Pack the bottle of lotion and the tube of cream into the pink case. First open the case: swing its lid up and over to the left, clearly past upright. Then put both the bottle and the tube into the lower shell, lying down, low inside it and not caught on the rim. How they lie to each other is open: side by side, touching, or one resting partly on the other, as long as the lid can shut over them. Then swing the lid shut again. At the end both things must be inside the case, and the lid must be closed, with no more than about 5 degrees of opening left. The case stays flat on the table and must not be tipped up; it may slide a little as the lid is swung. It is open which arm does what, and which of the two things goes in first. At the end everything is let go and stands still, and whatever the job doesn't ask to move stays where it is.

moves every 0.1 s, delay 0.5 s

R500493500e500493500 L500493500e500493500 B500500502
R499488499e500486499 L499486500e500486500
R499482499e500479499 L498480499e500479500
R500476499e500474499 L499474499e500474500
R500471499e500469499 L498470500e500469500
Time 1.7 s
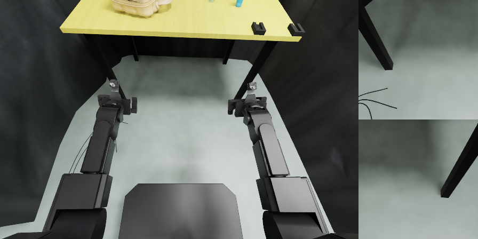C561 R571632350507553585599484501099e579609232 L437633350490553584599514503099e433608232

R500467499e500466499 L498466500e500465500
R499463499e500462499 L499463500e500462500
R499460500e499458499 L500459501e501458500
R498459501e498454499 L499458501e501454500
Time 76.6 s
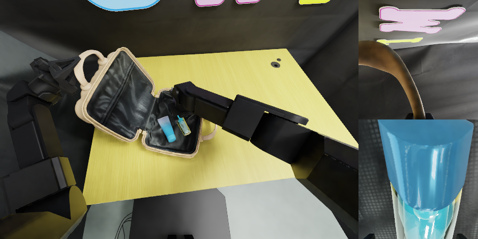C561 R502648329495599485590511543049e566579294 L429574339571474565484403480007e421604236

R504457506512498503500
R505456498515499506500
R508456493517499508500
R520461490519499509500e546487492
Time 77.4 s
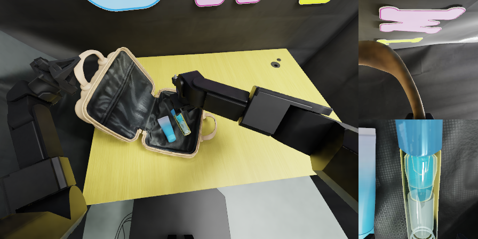C561 R505626330488599505591509541049e580571296 L429574339571474565484403480007e421604236

R544490479514500504500
R544487481514500504500
R545488481514500504500
R539490482511500503500
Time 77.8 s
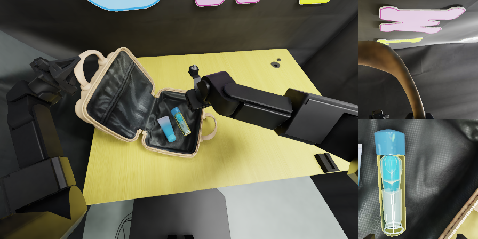C561 R519616327479592532590506542049e599568288 L428574339571474565484403480007e421604236

R533493484509501502500
R518494490506500502500e518495474
R512498491502500501500
R505499496
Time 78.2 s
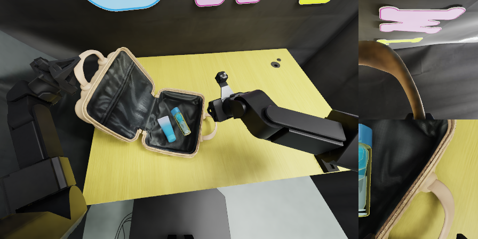C561 R537611322473581553591502542049e617566273 L428574339571474565484403480007e421604236

R503500497
R501500497
R501501497
R501501498
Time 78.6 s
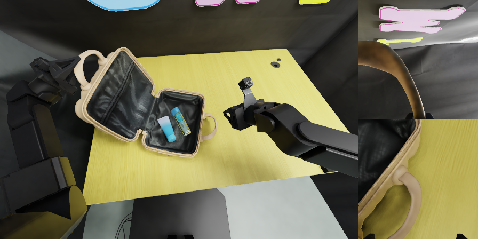C561 R546609319472575560591501541049e627563262 L428574339571474565484403480007e421604236

R501501499
hold
hold
hold
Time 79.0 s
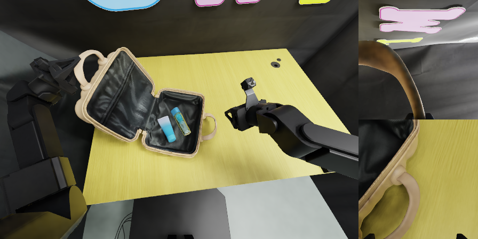C561 R547608319472574561591501541049e628563261 L428574339571474565484403480007e421604236

hold
L490501499 B496496495
L480501499500498500500 B494492489
L473502499499497499500 B491488485
L471498498500496499506 B490485482
L471497497501496500500 B489483481
L471497497501496500500 B489483481
L470498497501496500500 B489483481
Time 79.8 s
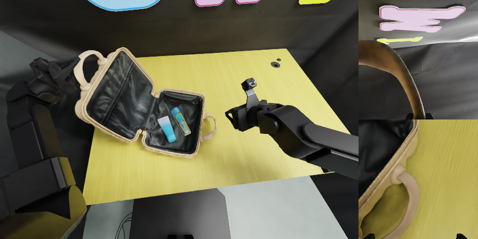C561 R547608319472574561591500541049e629563260 L426575339571475566484403481007e421604236

L471498497501496500500 B489483481
L471497497501496500500 B490483481
L471497497501496500500 B490482481
L471497497501497500500 B490482481
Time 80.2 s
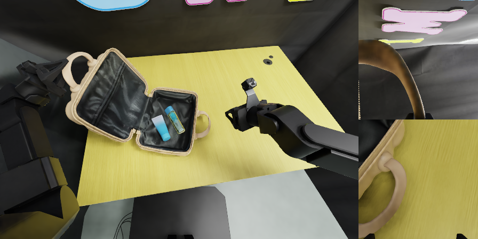C561 R547608319472574561591500541049e628563261 L417575338568475569484403481007e416602235

L471497497501497500500 B490482481
L472496497501496499500 B489483481
L473496497501496499500 B489483481
L473496497501497500500 B489483481
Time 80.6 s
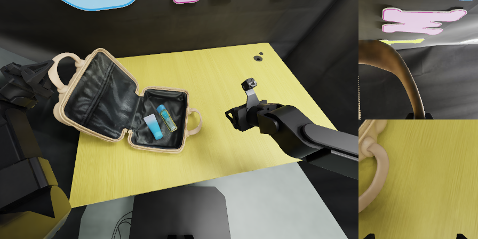C561 R547608319472574561591500541049e628563261 L407575337566475571485403480007e413600234

L472496497501497500500 B489483481
L472496496501496499500 B490482481
L472496496501496499500 B490482480
L472496496501496500500 B490482481
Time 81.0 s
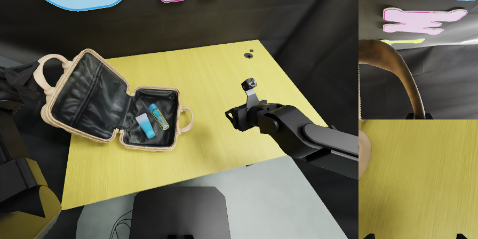C561 R547608319472574561591500541049e628563261 L397575335563475574486403480007e409598234

L472496496501497500500 B490482480
L472496496501497499500 B489483481
L472496495501496499500e493495504 B489483481
L482496497501497500500 B492487486
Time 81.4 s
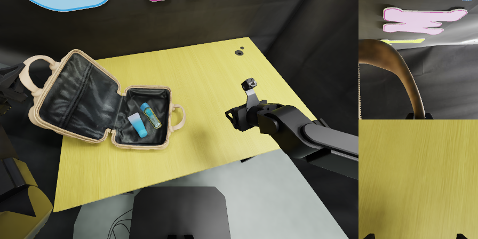C561 R547608319472574561591500541049e628563261 L388575333560476576487403479007e405596233

L491496500 B495491492
L497496502 B497494496
L499498503
L499499502
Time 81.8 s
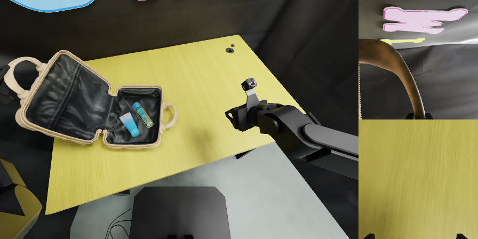C561 R547608319472574561591500541049e628563261 L378575331557476578487403479007e402594233

L499499502
L499499502
L505495502501500502500
L510492501501500504500
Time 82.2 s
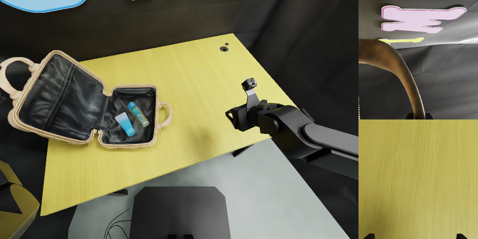C561 R547608319472574561591500541049e628563261 L376575330556475579488403478007e401593233

L525485501501500511500
L538478499501501516500
L553475497501502521500e496500478
L561476497501502524500e493498478
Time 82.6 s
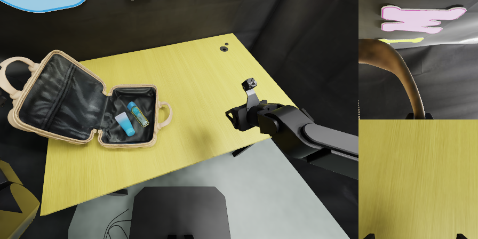C561 R547608319472574561591500541049e628563261 L376575330556475579488403478007e402593233

L568482495500504526500
L570486495500504525500
L571493495500504524500
L571499495499504524500
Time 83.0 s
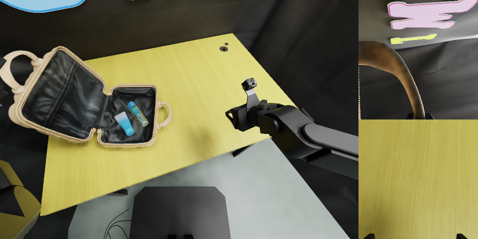C561 R547608319472574561591500541049e628563261 L387568333557486581506402479007e402594231

L570506495499504523500
L570511494499504523500
L568518494498504522500
L568522494498504522500
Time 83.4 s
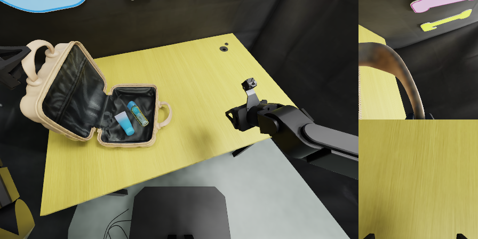C561 R547608319472574561591500541049e628563261 L411562334559508581539410480007e400593228

L565529495497504522500
L563534495496504521500
L560540495496504520500e515506528
L558545495496504520500e522510528
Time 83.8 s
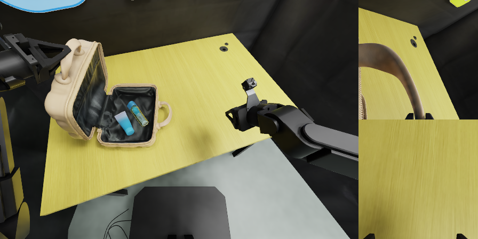C561 R547608319472574561591500541049e628563261 L435564334552527581568429480007e399591231

L553550496495503520500
L550555496494503520500
L544559498494502521500
L540562498495501521500
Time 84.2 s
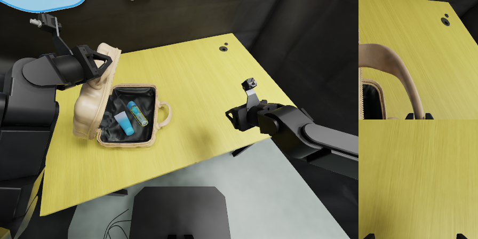C561 R547608319472574561591500541049e628563261 L457573335539543581588457480007e401591242

L533563498495501521500
L528564498495500521500
L520560498495500519500e528513502
L515556499496500517500e526512499
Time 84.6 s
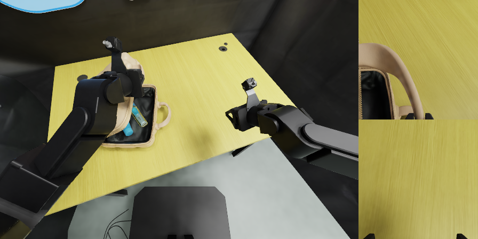C561 R547608319472574561591500541049e628563261 L475591334524555580597486481007e410594252

L509548497497499514500
L508547494496500513500
L505540493496500510500
L503535493496499508500
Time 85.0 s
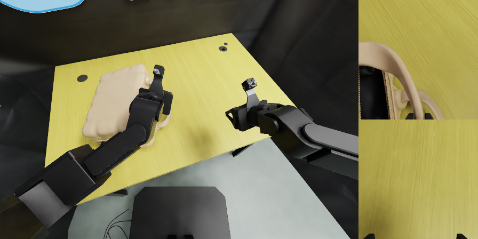C561 R547608319472574561591500541049e628563261 L487611335507562578597514480007e421598257

L501525493497499506500
L500520493498499504500
L500514493
L499511493
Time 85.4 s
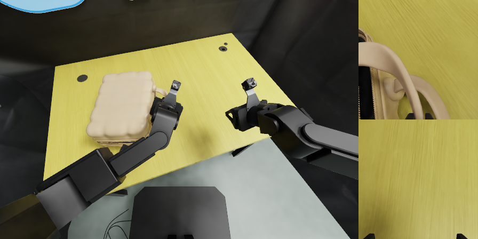C561 R547608319472574561591500541049e628563261 L490625336496562578593531480007e428600258

L499509493
L499509493
L500509493
L500509493
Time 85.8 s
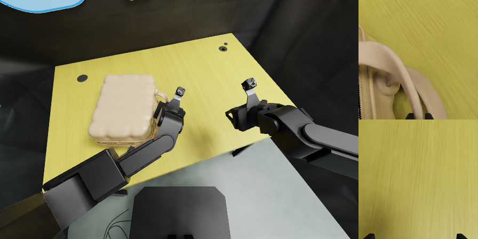C561 R547608319472574561591500541049e628563261 L490629336492562578591537481007e430601259

L500508495
L500506496
L500505497
L500505497
L500505497
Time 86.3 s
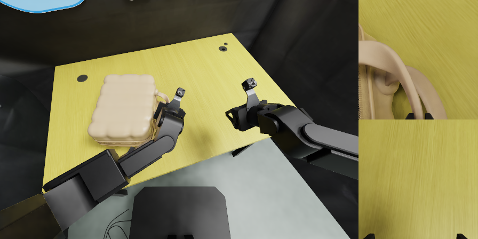C561 R547608319472574561591500541049e628563261 L490630336491563578591537481007e431601258

L500505497
L500504497
L500504497
L500504497
L500504497
L500504498
L500504497
L500504497
L500504497499500500525
L500504497499501500525
L501501501500501500516
L500497504
L500497504
L500497504
